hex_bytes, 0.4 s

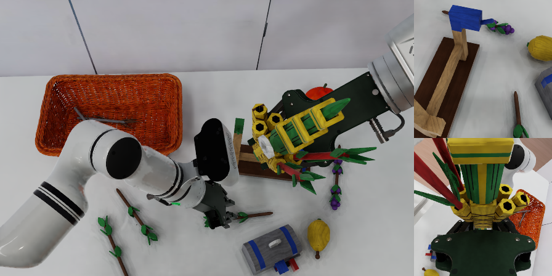R 69 395 211, -74 66 -14, -45 -34 83, 24. L 41 694 245, 49 87 8, 13 2 -99, 19. Camera 764, 0 87 50, 100 0 0

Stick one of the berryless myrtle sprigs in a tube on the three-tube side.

800800800800800800FFF7B88178A47E07E97E0B36
